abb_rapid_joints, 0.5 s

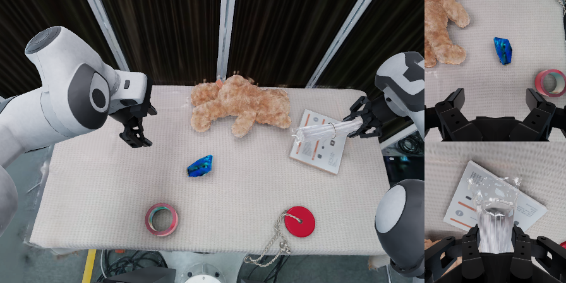R joints -12 34 -8 -95 25 115 -4, 617 -397 131, -8 35 -93, -96 -28 -2, 41. L joints -2 -10 4 -137 -23 124 56, 470 203 269, 1 -33 -94, -100 -7 2, 85. Camera 192 6 911, 38 4 -93, 13 -99 1
T_ROB_R: MoveAbsJ [-12.0,34.5,-8.4,-94.6,25.0,114.7,-4.4], vmax, fine, tool0;
T_ROB_R: g_MoveTo 41.0;
T_ROB_L: MoveAbsJ [-1.5,-10.3,3.8,-136.7,-23.1,124.1,56.2], vmax, fine, tool0;
T_ROB_L: g_MoveTo 84.8;

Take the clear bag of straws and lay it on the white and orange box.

T_ROB_R: MoveAbsJ [-12.1,43.6,-7.6,-91.0,24.7,119.3,-5.8], vmax, fine, tool0;
T_ROB_R: g_MoveTo 0.8;
T_ROB_L: MoveAbsJ [-1.6,-11.8,4.0,-138.3,-23.6,124.7,57.3], vmax, fine, tool0;
T_ROB_L: g_MoveTo 84.6;
